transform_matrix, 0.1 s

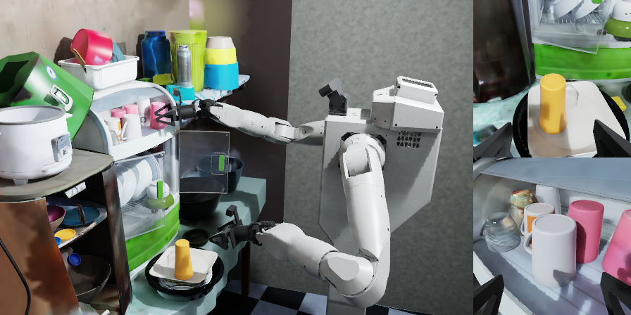R 820 17 654, 86 50 -10, 51 -86 1, 86. L 483 280 299, 96 -13 -26, -14 -99 0, 70. Base. Head -7 36. Camera 12 1618 1116, 27 -90 -34, -96 -28 0
right matrix: 0.085 0.507 0.858 0.820 0.058 -0.862 0.503 0.017 0.995 0.007 -0.103 0.654; gripper: 0.086
left matrix: 0.261 -0.139 0.955 0.483 -0.040 -0.990 -0.133 0.280 0.965 -0.003 -0.264 0.299; gripper: 0.070
base: 0.000 0.000 0.000
head: -0.123 0.630

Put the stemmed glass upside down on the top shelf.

right matrix: 0.093 0.527 0.844 0.793 0.079 -0.849 0.522 0.016 0.992 0.018 -0.121 0.640; gripper: 0.087
left matrix: 0.261 -0.139 0.955 0.483 -0.040 -0.990 -0.133 0.280 0.964 -0.003 -0.264 0.299
